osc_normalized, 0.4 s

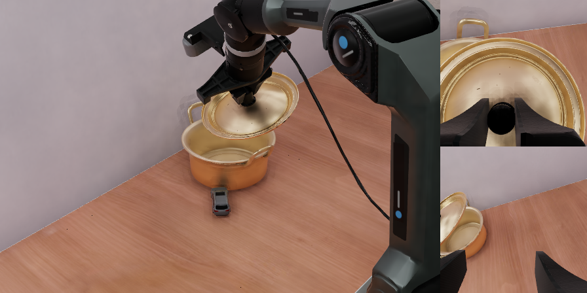R 226 -187 241, 82 -3 -58, -19 -96 -22, 61. L 412 -28 171, 37 -41 -83, -27 -90 33, 23. Camera -174 643 615, 59 -61 -53, -73 -68 -2

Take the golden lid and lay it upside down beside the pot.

[0.010, 0.055, 0.033, 0.036, 0.017, 0.040, -0.20, -0.160, -0.029, 0.098, -0.414, 0.076, 0.119, 1.00]
